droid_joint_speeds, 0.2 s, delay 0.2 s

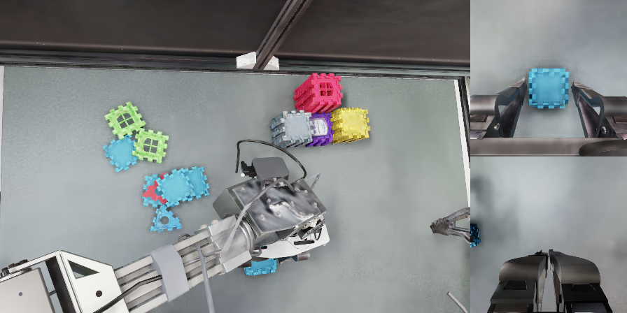R joints -44 -28 58 21 40 32, 133 -256 105, 8 43 -90, 2 -90 -43, 0. L joints 20 34 -6 -18 67 -69, 104 12 38, -32 -1 -95, -6 100 1, 54. Camera 144 192 713, 16 -20 -96, -5 -98 20

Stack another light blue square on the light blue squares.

[0.00, 0.00, 0.00, 0.00, 0.00, 0.00, 1.00, 0.09, -0.22, 0.11, 0.04, 0.07, -0.09, 0.00]
